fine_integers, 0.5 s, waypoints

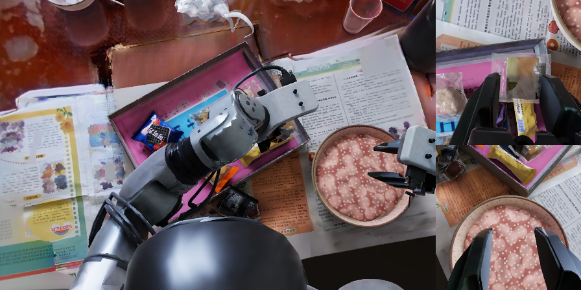R 192 -242 152, 25 61 -75, 92 -39 -1, 35. L 275 -113 84, 10 -53 -84, -96 -27 6, 31. Camera 111 7 713, 21 -1 -98, -6 -100 0
19243,-24197,15160,-21812,-14374,-8214,3459,27536,-11313,8378,21594,-16136,5774,3081

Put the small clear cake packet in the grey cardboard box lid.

19253,-24199,15165,-21812,-14382,-8231,3518,31242,-10612,3103,22588,-15153,6150,2670
